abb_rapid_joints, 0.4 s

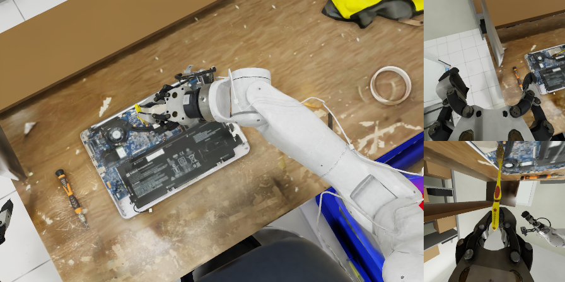R joints -60 -69 62 -88 118 37 -35, 506 -15 140, 44 77 -47, -89 45 -8, 14. L joints 87 -74 -113 -118 56 -24 -64, 465 352 220, 82 -20 -54, -25 -97 -1, 120. Camera 212 -17 1142, 16 -9 -98, -48 -88 0
T_ROB_R: MoveAbsJ [-59.6,-68.7,61.9,-88.1,118.0,37.1,-34.8], vmax, fine, tool0;
T_ROB_R: g_MoveTo 14.3;
T_ROB_L: MoveAbsJ [86.8,-74.4,-112.6,-118.4,56.4,-24.2,-63.7], vmax, fine, tool0;
T_ROB_L: g_MoveTo 120.2;

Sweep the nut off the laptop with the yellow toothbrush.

T_ROB_R: MoveAbsJ [-61.8,-60.8,63.4,-90.8,122.6,38.8,-32.3], vmax, fine, tool0;
T_ROB_R: g_MoveTo 0.0;
